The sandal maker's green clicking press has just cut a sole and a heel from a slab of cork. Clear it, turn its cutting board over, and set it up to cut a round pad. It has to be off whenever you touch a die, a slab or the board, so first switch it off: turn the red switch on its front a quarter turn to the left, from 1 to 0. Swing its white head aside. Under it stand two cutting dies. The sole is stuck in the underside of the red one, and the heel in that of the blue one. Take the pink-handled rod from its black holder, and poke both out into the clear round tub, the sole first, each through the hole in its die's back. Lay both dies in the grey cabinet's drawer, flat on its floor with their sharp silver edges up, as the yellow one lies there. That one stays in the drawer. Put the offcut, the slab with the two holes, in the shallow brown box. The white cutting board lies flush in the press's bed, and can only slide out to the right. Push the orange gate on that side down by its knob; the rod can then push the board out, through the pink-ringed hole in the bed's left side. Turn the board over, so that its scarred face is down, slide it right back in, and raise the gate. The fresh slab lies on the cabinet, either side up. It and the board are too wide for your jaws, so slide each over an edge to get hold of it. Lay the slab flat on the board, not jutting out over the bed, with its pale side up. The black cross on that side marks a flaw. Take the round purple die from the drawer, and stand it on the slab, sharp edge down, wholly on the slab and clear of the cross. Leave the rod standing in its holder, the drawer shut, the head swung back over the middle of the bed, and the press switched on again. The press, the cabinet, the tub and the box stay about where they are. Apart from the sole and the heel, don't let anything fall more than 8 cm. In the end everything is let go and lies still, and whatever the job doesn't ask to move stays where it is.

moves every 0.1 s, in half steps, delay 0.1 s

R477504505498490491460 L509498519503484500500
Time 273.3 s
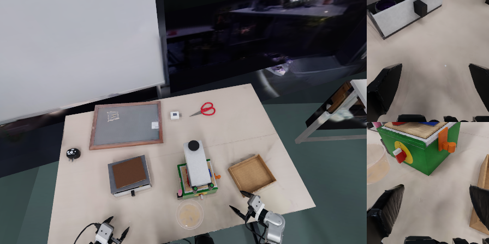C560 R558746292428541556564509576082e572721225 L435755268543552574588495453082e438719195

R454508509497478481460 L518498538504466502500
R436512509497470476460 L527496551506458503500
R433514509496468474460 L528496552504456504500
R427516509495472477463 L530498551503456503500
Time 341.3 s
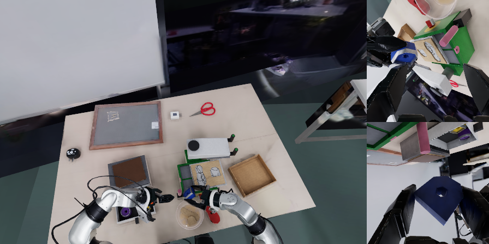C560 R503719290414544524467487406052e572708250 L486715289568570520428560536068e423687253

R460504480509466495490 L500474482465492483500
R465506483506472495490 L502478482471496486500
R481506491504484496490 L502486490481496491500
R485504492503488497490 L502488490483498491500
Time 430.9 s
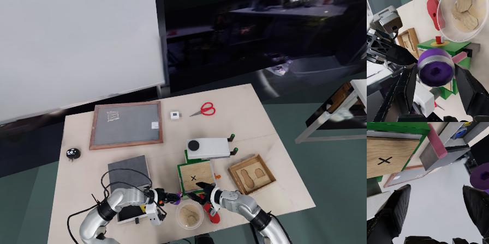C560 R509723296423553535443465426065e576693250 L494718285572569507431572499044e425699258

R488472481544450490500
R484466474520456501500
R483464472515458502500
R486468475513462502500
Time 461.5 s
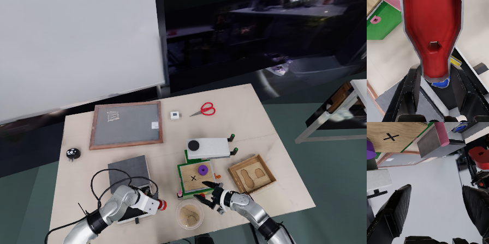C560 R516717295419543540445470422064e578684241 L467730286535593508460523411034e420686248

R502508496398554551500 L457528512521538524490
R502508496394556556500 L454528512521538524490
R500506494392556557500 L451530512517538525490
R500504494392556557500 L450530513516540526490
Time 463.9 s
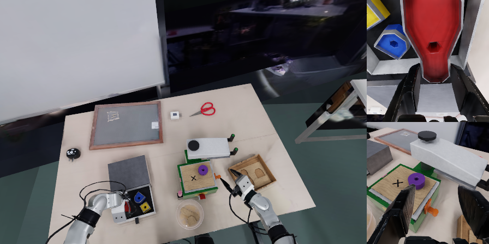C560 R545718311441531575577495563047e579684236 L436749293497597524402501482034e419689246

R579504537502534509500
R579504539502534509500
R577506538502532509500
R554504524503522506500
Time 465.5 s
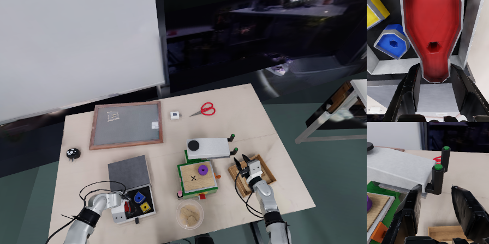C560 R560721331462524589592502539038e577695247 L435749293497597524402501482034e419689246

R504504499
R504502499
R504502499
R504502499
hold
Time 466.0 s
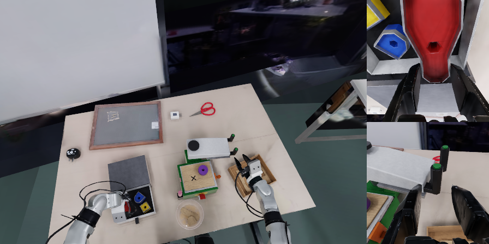C560 R561722331462525589592501539038e577695247 L435749293497597524402501482034e419689246

hold
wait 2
R493502519 L497518503
R487506536501502499500 L494532505
R490508533 L493530507
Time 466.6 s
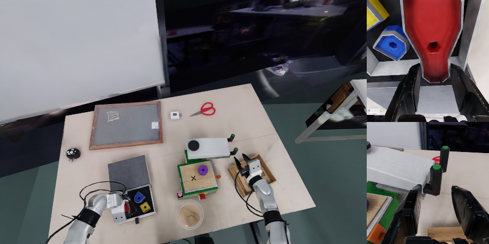C560 R560722333462524589592501539038e576696248 L435750293497597524402501482034e419690246

R496512528 L497526506
R496510525 L500524503
R493508525 L501524501
R495508518 L500520500
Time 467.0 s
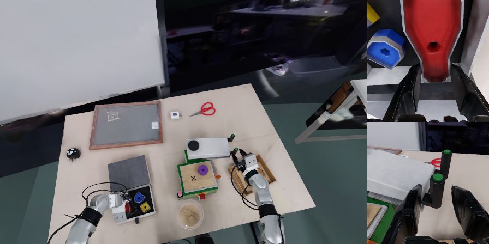C560 R558723339463524590592500538038e573698253 L435755293497597524402501482034e420692247

R493508517 L500516500
R494506511 L501512501
R495504507 L501512501
L500516500
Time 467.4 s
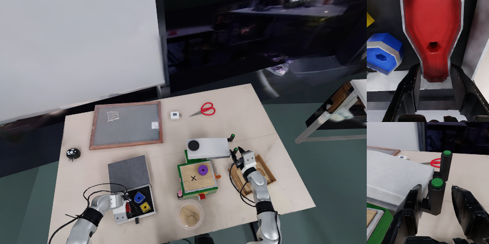C560 R558724341464524590593500538038e572699256 L435757293497597524402501482034e420693247

R494502500 L501518499
R494502500 L503514500
R494502500 L503508500
R496502501
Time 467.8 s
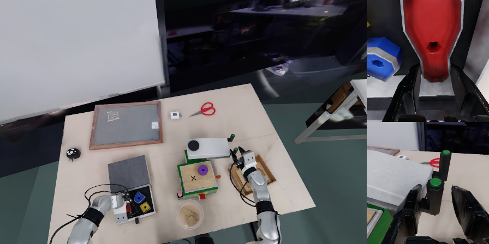C560 R558724341464525590593500537038e571699256 L435759293496597524402501482034e420694248

R496502501500500500475
R497500500500500500475
R500500500500500500485
R503500500500500500495
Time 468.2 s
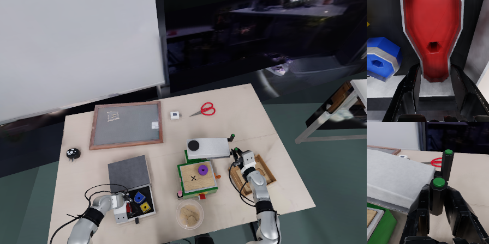C560 R557724341463525590592500538018e571699256 L435759294496597524402501482034e420694248

R503500500500500500495
R500500500500500500495
R500500500500500500505 L501502499497500500514
L500500500497500500513
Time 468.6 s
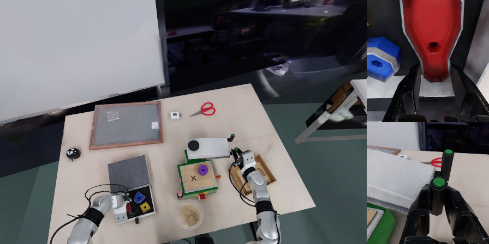C560 R557724341463525590592500538018e571699256 L435760294496597524402501482035e420694248

L500500500499500501509
L497496503
L499496501
hold
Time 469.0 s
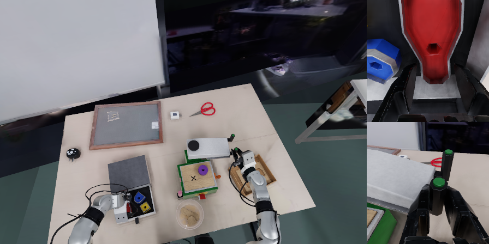C560 R557724341463525590592500538018e571699256 L434760293496597523402500482045e420694248

hold
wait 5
R495498477501496501500 L500472500
R491496454504492502500 L500442500
R484494431508488503500 L512430489497500497500
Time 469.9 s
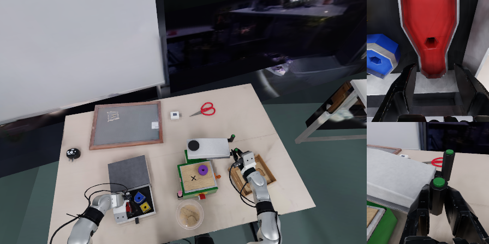C560 R557724339462525589592500539018e572699254 L434757294495597524402499481045e420693248

R474496424508484506500 L530438476493500495500
R479494444507488505500 L527460476494500497500
R476492452507490505500 L541482465492500497500
R471494453505490506500 L553500455492500497500
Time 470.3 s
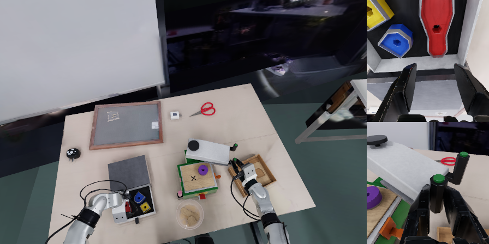C560 R554724328456521587589499546018e577697246 L437746291495597522402500481045e419688246

R463494444508486506500 L566504445490498495500
R469492460507490505500 L549506459492498497500
R464492460507488505500 L550508457490498495500
R460492455507486505500 L552510450489496497500
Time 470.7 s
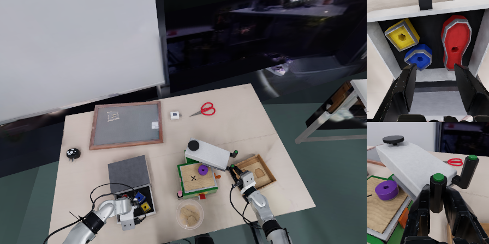C560 R551724321452518586587500549017e579695241 L446746284497598519402500481045e419688244

R449492446508482506500 L567510440488496495500
R458492460507486505500 L547508457490498498500
R446492458508484506500 L546518456489498497460
R436494450508482506500 L548526451487496498460
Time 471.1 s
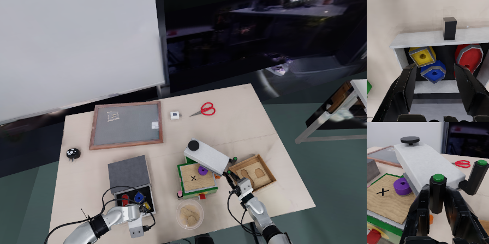C560 R546724314448515584585500553018e580694238 L455747277498599515402501479038e419689246

R433494450507480507500 L549526453490498498469
R423492451507478507500 L527536473494498500489
R419492452507478507500 L506550489
R426494457507480507500 L499546496
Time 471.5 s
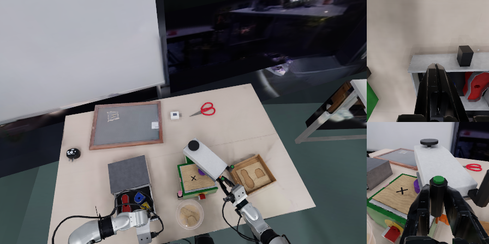C560 R537724307441511580581499559018e580694237 L462751271500600509403502477000e420694249

R425494462507482507500 L499528499
R425496468507484507500 L499512499
R427496469507482507500e496534504 L502508496
R435496475505484506500e494534505 L503506494
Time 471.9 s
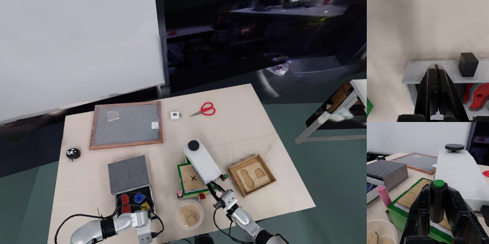C560 R525723302434506575575500566018e579698238 L461755271499600509403501477000e421697250

R443496482504486504500 L503506494
R447496483503488503500 L502506493
R455498486503490503500 L500504494
R471498489503494503500 L500502497
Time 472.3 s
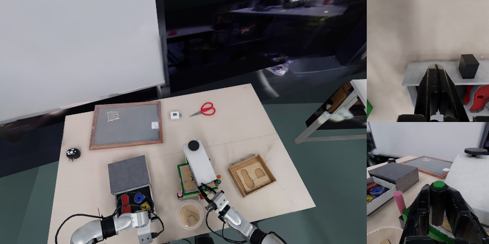C560 R517723300429503571571500571018e578702239 L462756271499600509403501477000e421697250

R475498490503494503500
R475498490501494501500
R472498490501492501500
R475498490500492503500
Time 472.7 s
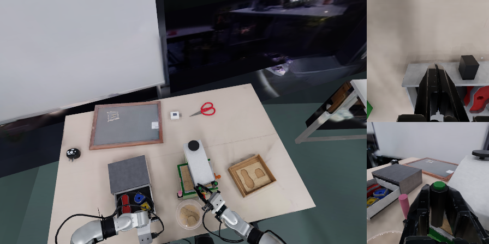C560 R513723299428501569569499572018e577705240 L462756271499600509403501477000e421697250

R475498490500494503500
R476498492501494504500
R478498490501494501500
R485498492
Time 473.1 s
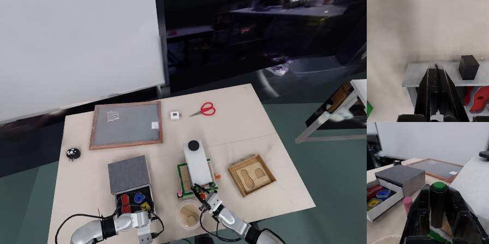C560 R510723299426501567567500574018e577706242 L462756271499600509403501477000e421697250

R490498492
R492498491
R492498491
R492498491500498503521
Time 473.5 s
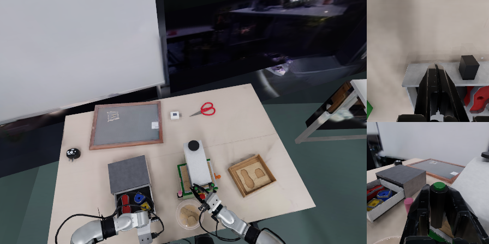C560 R509723299426501567567499574018e576706242 L462756271499600509403501477000e421697250

R493498493500498503521
R496500496500498503513
hold
hold
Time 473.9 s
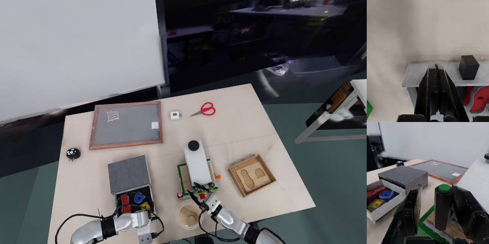C560 R508722298425499566566499575037e576707242 L462756271499600509403501477000e421697250

R503504500
hold
hold
hold
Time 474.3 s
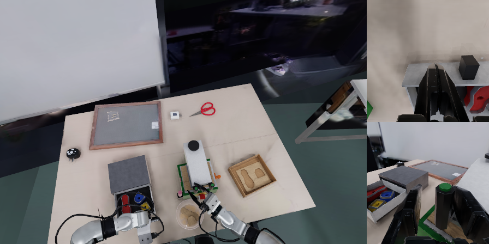C560 R508722298425499566566500575037e576707242 L462756271499600509403501477000e421697250

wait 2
R519502488 L498504515
R538504476 L493506531503500500500
R553510463497500497500 L487504552507500502500
R555512456497498494500 L483502561511500501500
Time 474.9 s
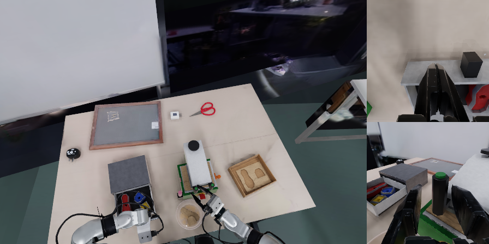C560 R513724295425501566566500575037e578705239 L461757273499600509403501478000e421697251

R537508466497496494500 L489500548508500500500
R524516479491494487500 L485498552513500502500
R520528490483492478500 L486496562514500501500
R523540493475492472500 L482494576517500501500
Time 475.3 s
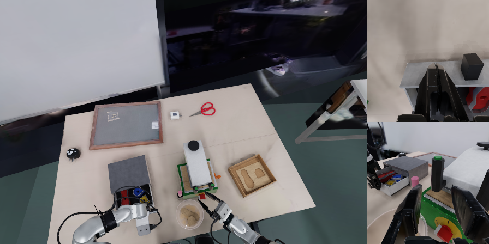C560 R520727290424508564564498577037e580698234 L459757281498599513402501479000e422697252

R520542495472492472500 L480494580518498502500
R519548497470492470463 L481494577518498502500
R518552502472490469463 L481494577518498502500
R515558508476488470477 L483494564514500501500
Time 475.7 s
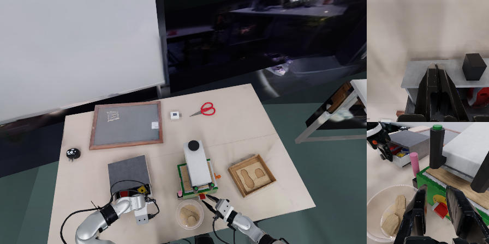C560 R523733289423531556558498581014e580693235 L456758292498598522402502479000e424698255

R515556516479488473500 L486492547510498499500
R513548518484490479500 L490492533506498500500
R512540516488492481500 L494492527
R512532513492494485500 L496492522
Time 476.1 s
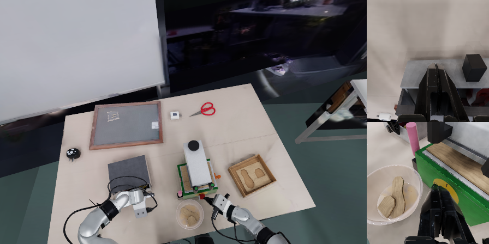C560 R523742291424547545551500586000e579694238 L454758298497597525402503479000e425698257

R511526512494494487500 L496492520
R509522510493494490500 L498492518
R507518510495496491500 L498492518
R507518510495496491500 L499492517
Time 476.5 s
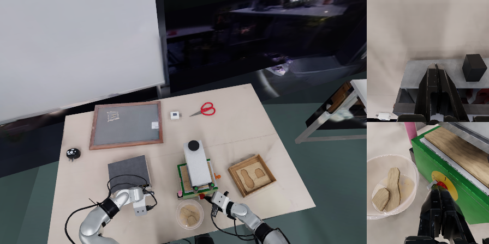C560 R524746292425553539546500589000e579697241 L454758300497597525402503479000e425699258

R508516512498496491500 L499492517
R508514512498498491500 L498492515
R507508507 L499490514
R505502506 L501490513
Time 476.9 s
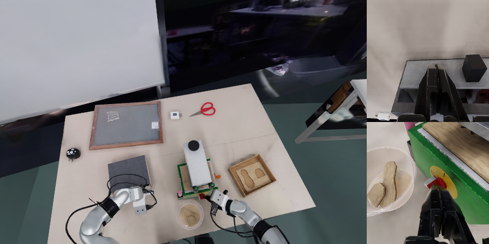C560 R524749293426557536544500590000e578698243 L453758301497597525402503479000e426699258

R504498504 L501490513
R504496504 L501490513
R504496504 L501492510
R503496506 L501494507
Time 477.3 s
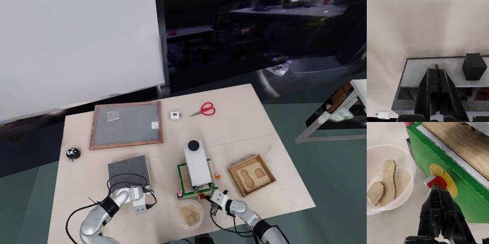C560 R525749293426558536544501590000e578698243 L453758301497597526402503479000e426699258

R503498506 L500496506
R503498503 L501496504
L500496506
L501496504
L501496504
L501496504
R500512506 L501498504
R498524510 L501498504
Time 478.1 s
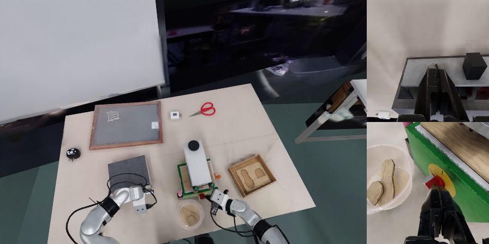C560 R525749294427558536544500590000e578698243 L453758302497597526402502480000e426699258

R498530507 L501496504
R501532501 L501496504
R502524496 L500498503
R499520496 L501496504
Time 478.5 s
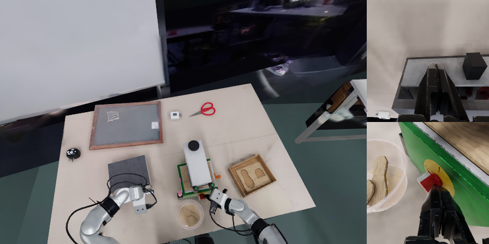C560 R525753295427557537545499589000e577701245 L453758302497597526402502480000e426699259

R497522494 L501496504
R496524493 L500498503
R492522491 L500498503
R488520489 L501498504
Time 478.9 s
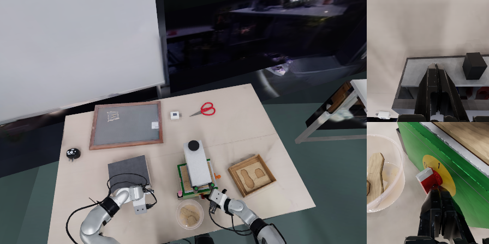C560 R524755296427557537545499589000e576703245 L453758302497597526402502480000e426699259

R488516489 L498498504
R488512489 L500498503
R491508490 L500498503
R491506490 L500498503
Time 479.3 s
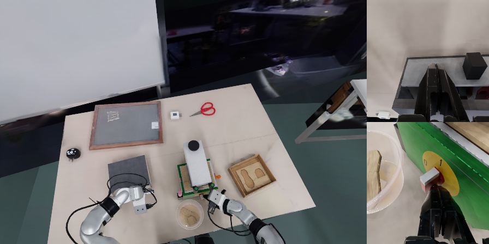C560 R524757296428558538546498589000e576704245 L453758302497597526402502480000e426699259

R491506490 L500498503
R491506490 L498498504
R491504490 L498498504
R491502490 L500498503
R490502492 L500498503
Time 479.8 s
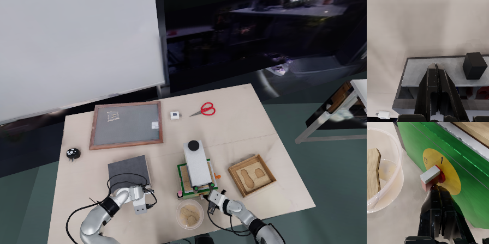C560 R524758295428559538546498589000e576704245 L453757302497597526402502480000e426698258

R490500492 L500498503
R492500494 L500498503
R492500494 L498498504
R512492489498496504500 L502490490
R532484482498496504500 L505484479
R555472480 L507482466501500499540
R573462491 L512490457497502500540
R572458497 L514496453493504498540
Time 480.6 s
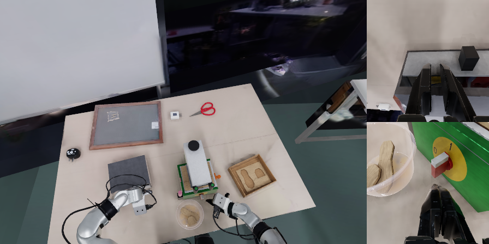C560 R529756290426558533542502591000e578701242 L453754300496595530403503478021e424697256

R552468501 L510498464493502498540
R544474504503504500540 L507500466494502500538
R544476504503504500540 L507502466494502500522
R548476505503506497540 L507502466494502500507
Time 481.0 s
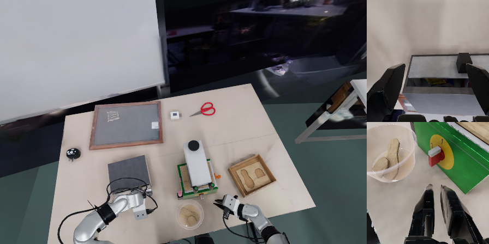C560 R537751288425557532541502591020e579696238 L455752296497595530403504478077e423695254

R542478508504508499540 L506504471493502498500
R536480508504508499539 L504506472492502500500
R532484509503506497524 L501506475493502501500
R531486510503506497508 L503506476493502501500
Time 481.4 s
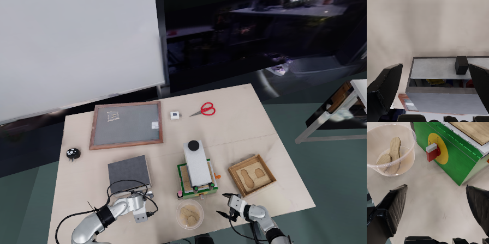C560 R541748287424557533541502591077e580694237 L455751294497595530403504478081e422695252

R531486510503506497500 L503508476494502500500
R531484510504508496500 L503508476494502500500
R532486509503508497500 L503508476493502501500
R525490510503508497500 L501508480493502501500
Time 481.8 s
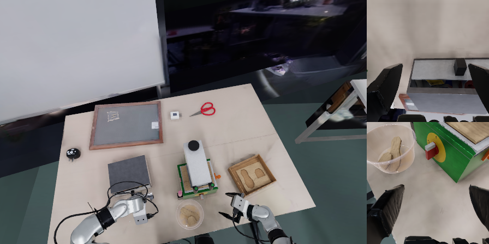C560 R544747287424557532541502591081e580693236 L456750292497595530402504478081e422694252

R521492511503508497500 L501510483493502501500
R518494511503506497500 L501510486494502500500
R515494511503506497500 L501510486494502500500
R515496511503508497500 L499510484493502501500
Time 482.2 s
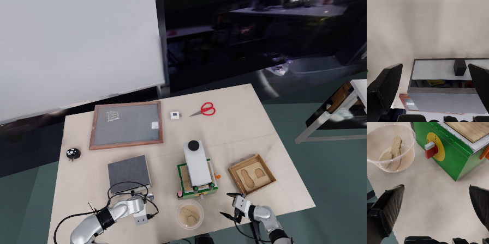C560 R545746286424557532541502591081e580692236 L456750292497595530402504478081e421694252

R514496512503508497500 L499508487494502500500
R511496509503506497500 L499506490
R508496506 L499504493
R506498503
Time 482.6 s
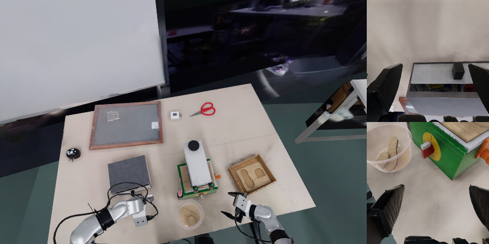C560 R546746288425557535543501590081e580692236 L456751290497596528402503479081e421694251

hold
hold
hold
hold
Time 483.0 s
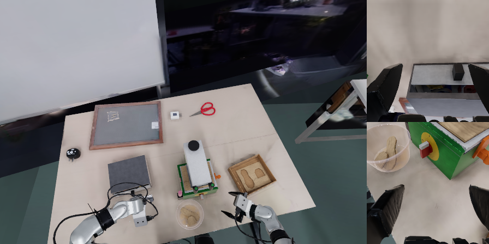C560 R547746288426557535543500590081e580692236 L456751290497596528402503479081e421694251

hold
hold
hold
hold
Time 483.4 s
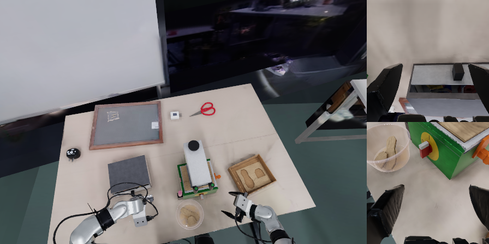C560 R547746288426557536543500590081e580692236 L456751290497596528402503479081e421694251

hold
hold
hold
hold
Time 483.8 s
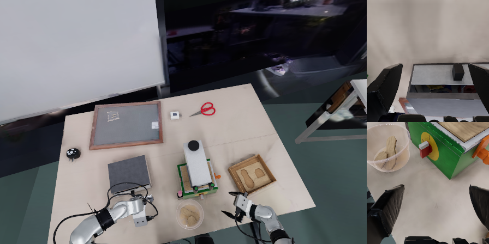C560 R547746288426557536543500590081e580692236 L456751290497596528402503479081e421694251

done
